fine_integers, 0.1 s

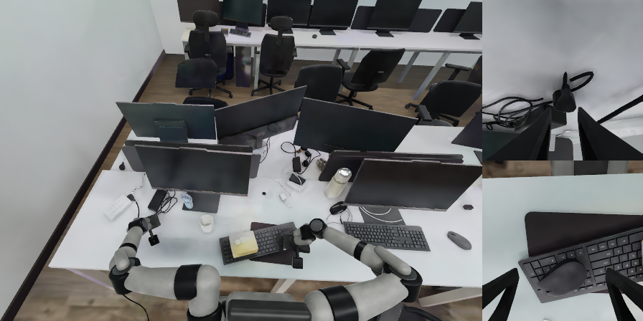R 298 -176 134, -2 1 -100, 1 100 1, 89. L 418 550 53, 42 23 -88, -49 87 -1, 26. Camera -50 76 1176, 64 1 -77, 5 -100 3
29799,-17558,13392,-192,-31193,-137,8907,41838,54982,5329,-6687,25658,1601,2586

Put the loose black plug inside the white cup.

29792,-17583,13367,-222,-31205,-121,9000,42224,55220,3878,-6592,25673,1569,2224
